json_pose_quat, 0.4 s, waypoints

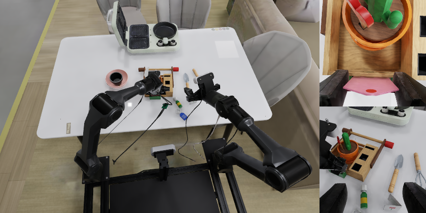R 280 -180 222, 79 32 -53, 37 -93 -1, 61. L 378 -5 57, 39 -3 -92, -6 -100 0, 49. Camera -188 3 885, 50 -3 -87, -7 -100 -1
{"right": {"position": [0.280, -0.180, 0.222], "rotation": [0.094, -0.859, -0.165, -0.476], "gripper": 0.061}, "left": {"position": [0.378, -0.005, 0.057], "rotation": [0.008, 0.980, -0.027, 0.199], "gripper": 0.049}}

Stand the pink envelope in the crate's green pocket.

{"right": {"position": [0.282, -0.182, 0.217], "rotation": [0.110, -0.875, -0.125, -0.455], "gripper": 0.062}, "left": {"gripper": 0.062}}
